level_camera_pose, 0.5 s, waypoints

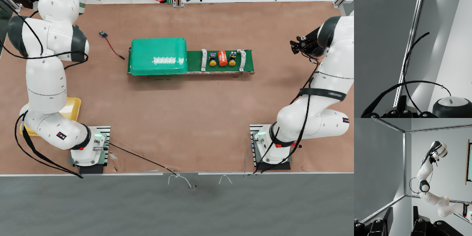R 583 770 613, -93 -38 1, -38 93 0, 32. L -546 452 573, 7 -67 -74, -22 71 -66, 0. Camera 1068, -1 96 27, 100 1 0
R646693403407462501462593500032 L363613393507433426478571434000

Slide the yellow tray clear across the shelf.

R646692403407462500462593501032 L359621392502441419468576444042
